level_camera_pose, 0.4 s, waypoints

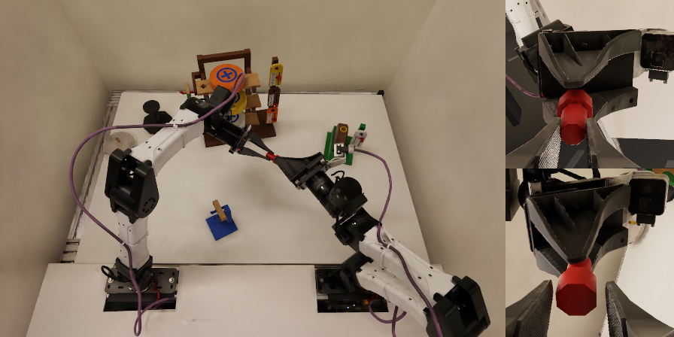R 83 675 419, -57 -8 82, 30 91 30, 31. L 45 681 441, 86 38 -34, 49 -43 76, 15. Camera 964, 1 86 50, 100 -1 0
R521669355443492582530591530031 L511670360586538466549457576015

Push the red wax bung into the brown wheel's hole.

R521669355443492582530591530000 L511671360586539466549457576046
